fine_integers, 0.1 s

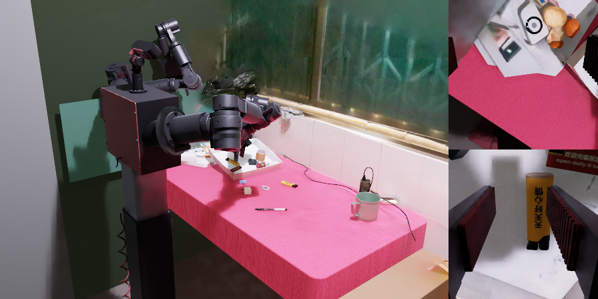R 540 163 74, 16 37 -92, -94 -22 -25, 39. L 377 467 358, 30 3 -95, 62 -76 17, 86. Camera -724 -1443 861, 55 76 -34, 81 -59 0
54020,16308,7432,-21777,16599,1412,3920,37678,46694,35826,28487,10481,4506,8560

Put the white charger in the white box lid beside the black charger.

53927,15971,8081,-21777,16614,1415,4388,37678,46972,35826,28496,10464,4505,8560
